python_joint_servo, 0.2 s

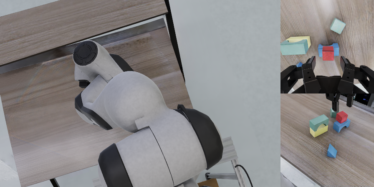R joints 31 -3 -25 -160 -25 149 -88, 347 23 93, -7 -20 -98, 95 -31 -1, 53. Camera 46 40 1364, 19 -6 -98, -29 -96 0
arm.servo_j([0.542, -0.059, -0.432, -2.795, -0.428, 2.605, -1.541])
arm.gripper.move(0.053)

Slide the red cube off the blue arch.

arm.servo_j([0.545, -0.059, -0.434, -2.795, -0.428, 2.605, -1.541])
arm.gripper.move(0.054)
